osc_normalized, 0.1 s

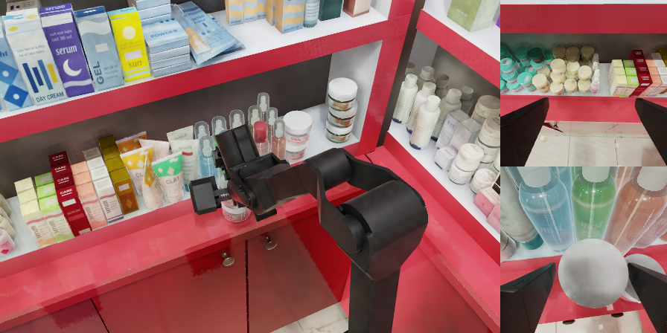R 434 -217 40, 70 -9 -71, -12 -99 0, 70. L 349 238 272, 75 3 -66, 2 -100 -2, 86. Camera -125 -4 724, 63 -28 -73, -41 -91 -1

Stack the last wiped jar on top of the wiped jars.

[-0.059, 0.007, 0.001, 0.000, 0.000, 0.000, -0.63, 0.000, 0.000, 0.000, 0.000, 0.000, 0.000, -1.00]
